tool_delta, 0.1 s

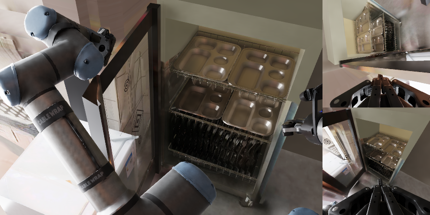R 338 610 576, -12 67 73, 98 -3 19, 0. L -158 572 833, 36 70 61, -36 71 -61, 0. Camera 1179, 0 69 72, 100 0 0

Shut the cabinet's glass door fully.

R500500500500500500499 L520498503500500500499
